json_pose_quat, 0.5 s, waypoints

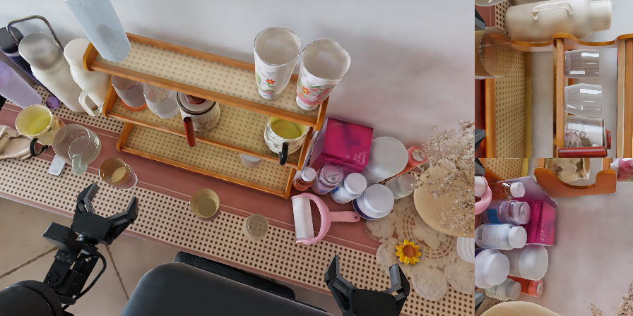R 255 -221 178, 95 16 -28, 17 -99 1, 107. L 225 332 110, 98 0 -19, 0 -100 0, 95. Camera 166 14 814, 30 10 -95, 32 -95 0
{"right": {"position": [0.255, -0.221, 0.178], "rotation": [0.049, -0.796, -0.069, -0.599], "gripper": 0.107}, "left": {"position": [0.225, 0.332, 0.110], "rotation": [0.000, 0.770, 0.002, 0.638], "gripper": 0.095}}

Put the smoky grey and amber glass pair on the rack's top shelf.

{"left": {"position": [0.247, 0.363, 0.077], "rotation": [-0.010, 0.758, 0.008, 0.652], "gripper": 0.093}}
